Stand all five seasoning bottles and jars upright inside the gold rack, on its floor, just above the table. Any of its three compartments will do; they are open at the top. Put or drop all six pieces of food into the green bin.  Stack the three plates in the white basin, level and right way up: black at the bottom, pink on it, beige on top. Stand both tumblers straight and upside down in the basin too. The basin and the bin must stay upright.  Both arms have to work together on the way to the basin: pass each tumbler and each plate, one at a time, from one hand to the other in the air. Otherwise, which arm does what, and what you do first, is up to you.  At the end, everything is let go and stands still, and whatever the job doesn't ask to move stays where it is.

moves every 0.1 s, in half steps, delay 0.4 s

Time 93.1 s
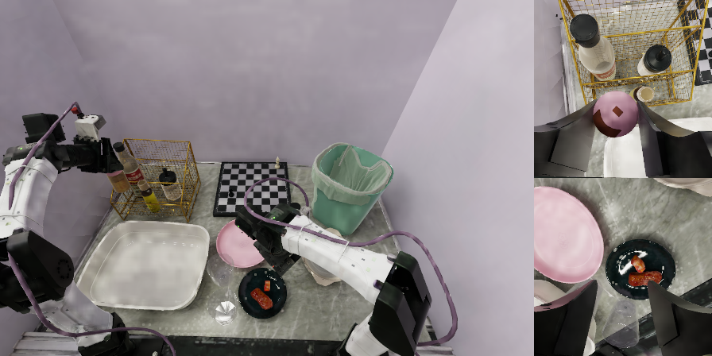C546 R511667331517590540566519427062 L388629395513558580599498486045

R513552468483502488500 L487474502522496505490
R518548470485502487500 L487470500522498505490
R524546472488504486500 L489472496520498504490
R528548473488504486500 L491478495517498506490
R528550473489504484500 L492482493513500504490
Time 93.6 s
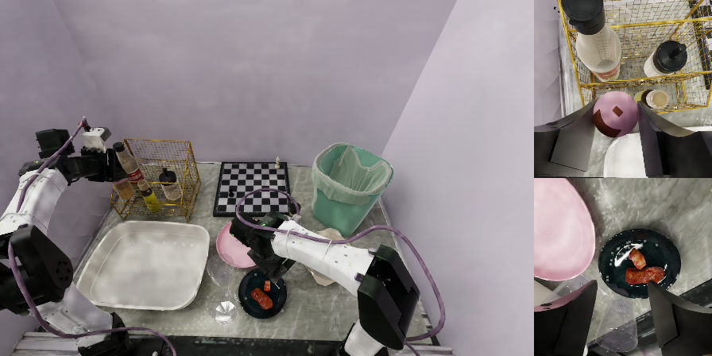C546 R506676328515593534568515428062 L387640397512558581599497487045

R528548473489504484500 L494484494513500504490
R528548473489504484500 L494482494514500502490
R528544473489502484500 L494484494514500502490
R530538474490502486500 L494478492514500502490
R530534474490502486500 L494470492513500504490
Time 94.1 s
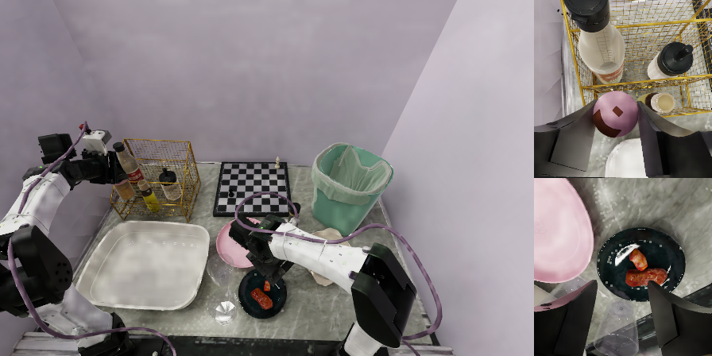C546 R506679328515593533568515428062 L386642397511556582599498488045

R530530472489502484500 L494466492513500504490
R530526472489504484500 L494466492513500504490
R530526472489504484500 L494466492514500502490
R530526472489502484500 L494466492514500502490
R530526472489502484500 L495466490512500502490
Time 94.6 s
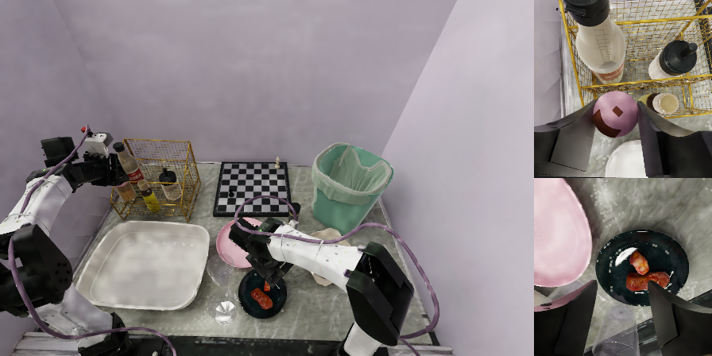C546 R506681328514593534567516428062 L386644398511556582599498488045

R530526472489502484500 L495468490512500502490
R530526472489502484500 L495468490511500504490
R532526473489502484500 L495468490511500504490
R530524474489504484500 L496468488512500502490
R528516478492504487500 L496468488512500502490
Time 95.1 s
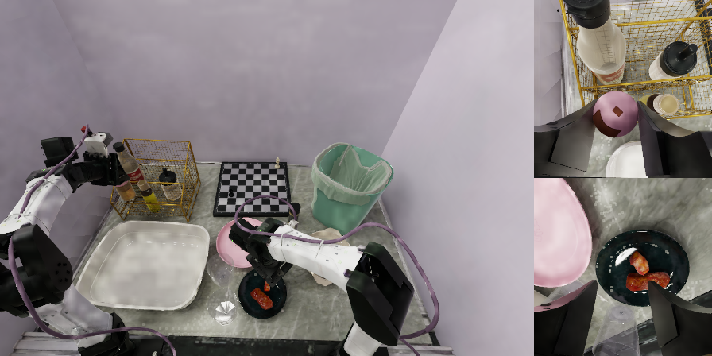C546 R506682328514593533568515428062 L386644398511555583599498488045

R522508484494502492500 L496468488512500502490
R520506485494502492500 L497468489512500502490
R520506485494502492500 L497468489512500502490
R517504487496502492500 L497468491511502504490
R517504487496502492500 L499474496510502503490
R517504487496502492500 L499482496508502501490
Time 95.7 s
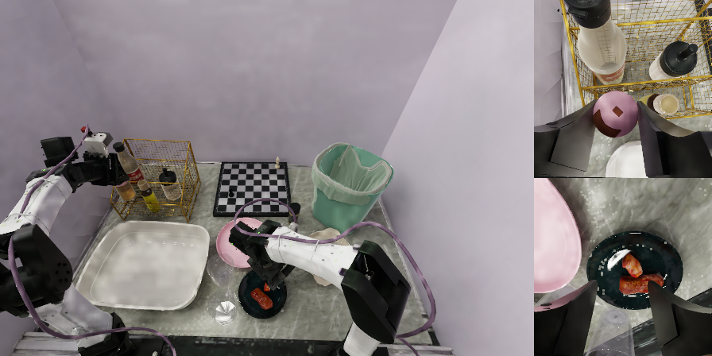C546 R507684326518593531568511427062 L386643398510555583599498489045

R519504487496502492500 L499482496508502501490
R519504487496502492500 L499482496508502501490
R518504489496502492500 L499482496508502502490
R516504490496502494500 L499484496508502502490
R513502492496502494500 L501484496506502500490
R513502492497502495500 L501484498506502500490
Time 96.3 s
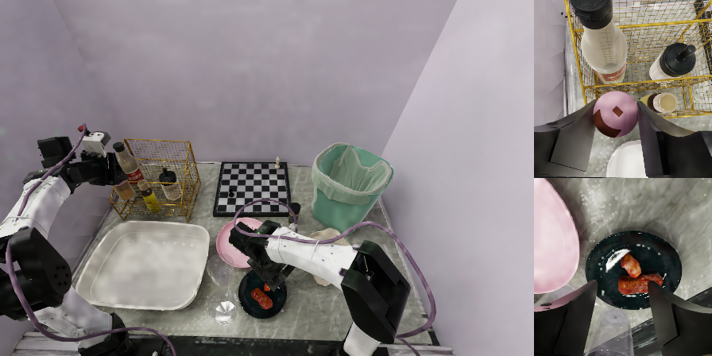C546 R508684326518593530568510427062 L386642397510554584599499489045

R513502492497502495500 L501486498
R513502492 L501486498
R513504492497500495500 L501486498506502500490
R513504492497500495500 L501508511506504500490
R513502492497500495500 L501528523507506498490
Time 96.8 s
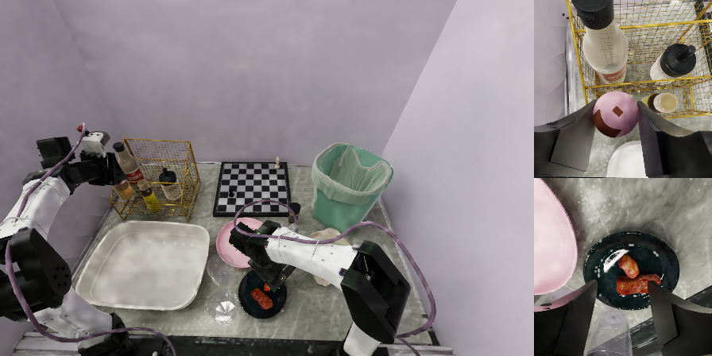C546 R508684325519594530567510427062 L385641397509553584599500489045

R513502494 L503554522507506498490
R513502494 L505572518505506497490
R510516489496484492500 L504594514
R508532484497468491500 L502600513
R506546481496454488492 L501588515
R501552485497446491492 L499576516
R497548497500456494493 L499554516
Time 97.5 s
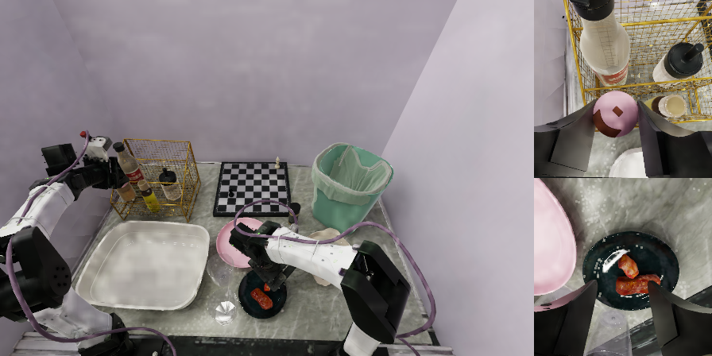C546 R508685325519594530568509427062 L385649398510551585599500488045

R497550503501468496500 L499538515
R496542505503480499500 L500530513
R498534506503488499500 L501528509
R498522506503492499500 L503534503497504497490
R498516506503494499500 L505544497491502495490
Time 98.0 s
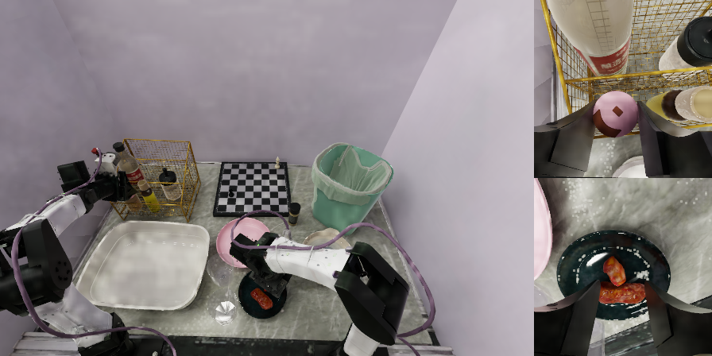C546 R509693321516594530583504444054 L385661398510551586599500488045

R501512504503494497460 L506542496491502495520
R504510501501494496460 L506538496491502495520
R506508502501496496460 L505534497493502496520
R508508501502496494484 L505532497493502496500
R510508501500496494485 L505534497491502495500
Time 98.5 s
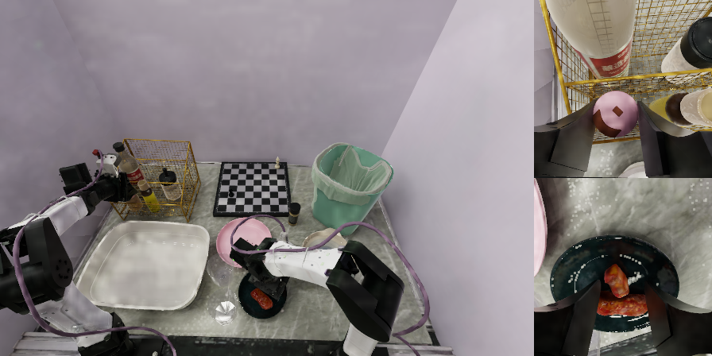C546 R508697321514594531584505446043 L385663399510550586599501488045

R508506501500496494485 L506534496491502495500
R508506501501496496490 L506534496491502495500
R508474509503496497490 L506494483493504496500
R506442515506498500490 L506452470494506498500
R511426518507498498490 L505422460494506498500
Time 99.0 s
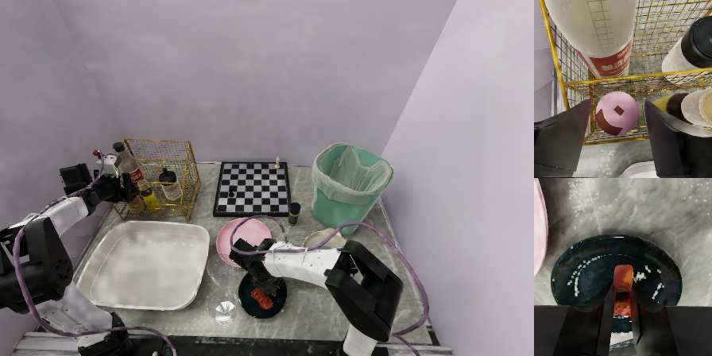C546 R508698321514594532585505447016 L385663399510549587599501488065

R511410525510498501490 L503392453498506499500
R522402535515496501490 L519378449498504499500
R541404541518496497490 L540394442492502498500
R549410543518496495490 L569442445485504495500
R547416543520494496490 L588482449481502494500
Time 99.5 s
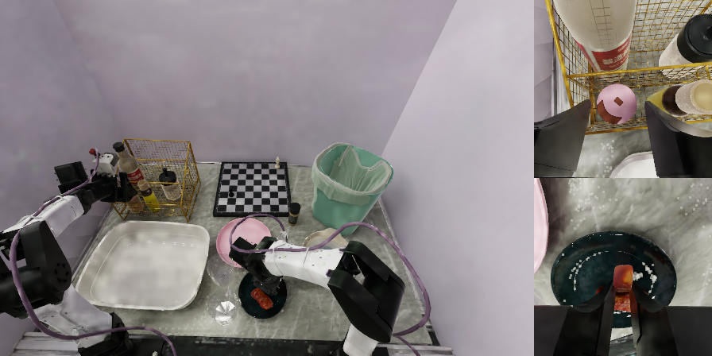C546 R508693321514594532585506447016 L384654396510549586599500488065

R541420541518492495490 L601510455479502493500
R532440531516494495490 L572524467479500493500
R529438533516494497490 L566530471482502496500
R531436535516494497490 L568528478485508499500
R537428542518496497490 L585526479489514501500
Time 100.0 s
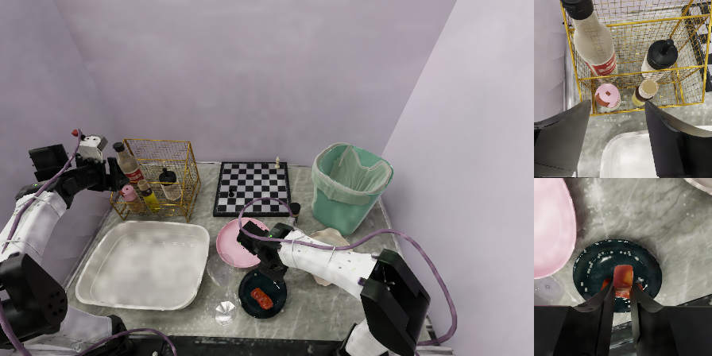C546 R513680327512592538585510448016 L395635388512547588599501486065

R528434537517496499490 L571522481489512501500
R531434535519496500490 L569518483493514502500
R533434534518494497490 L570520485495516503500
R539426542520496498490 L585524484495522503500
R532432538519496500490 L571522488495518503500
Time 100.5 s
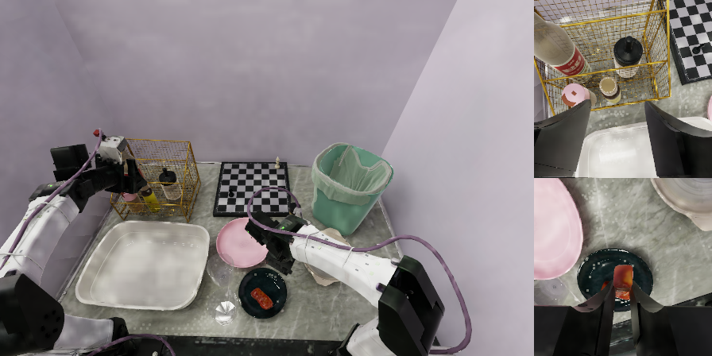C546 R518673331512590542586513450016 L410635385519549585597501478065

R532432538519496500490 L570516493499518504500
R534430537518496497490 L571516496501518504500
R539424542520498498490 L585518496500522506500
R531432535519498500490 L571518496501518504500
R534432532519496500490 L568518499500516506500
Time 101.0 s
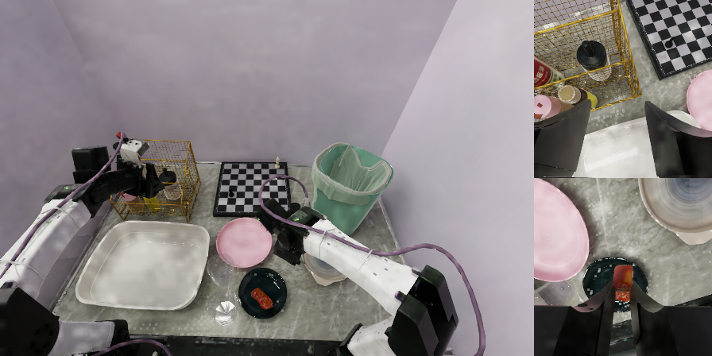C546 R522666334510588546586515452016 L424636383529549582594501466065

R537430533520496498490 L569522502500516506500
R541420541519498500490 L583524502500518506500
R532430536519498500490 L569526502498516506500
R533430534519498500490 L568534505498514506500
R534430532519496500490 L568540510496512507500
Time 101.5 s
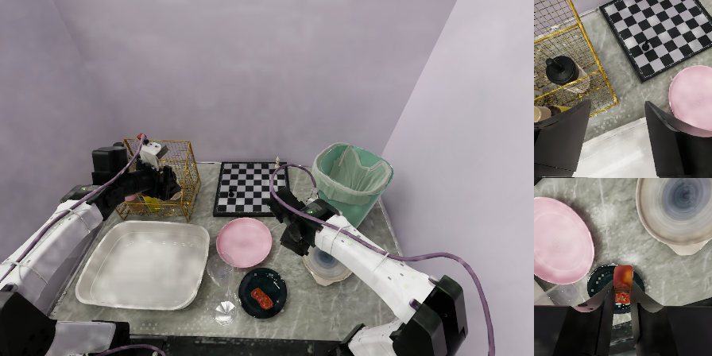C546 R527659339510586551586518453016 L438635382538547580589504455065

R540420538518498502490 L585544511496514507500
R533428534518498502490 L571542507494512506500
R532428531518496504490 L568538510494510506500
R530430529518496504490 L568530512496508505500
R536420537520496504490 L584526513497510503500
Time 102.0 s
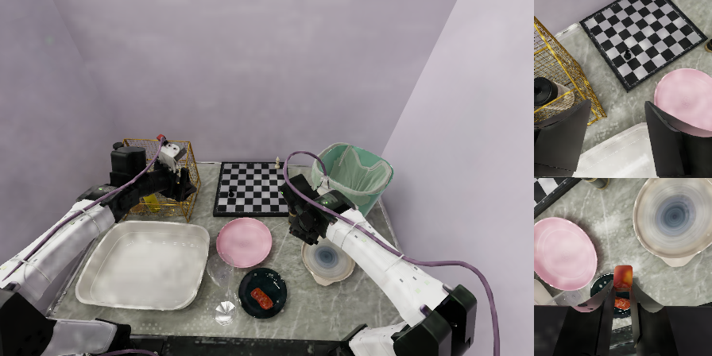C546 R533651345511582556585521452016 L454636381547545576583506444065

R529428533518498504490 L572520513499510504500
R529430533518496504490 L573514514499508502500
R531432533516496503490 L575514516499506502500
R539426540518498502490 L589516519499508502500
R531436535516498501490 L575518514497506501500
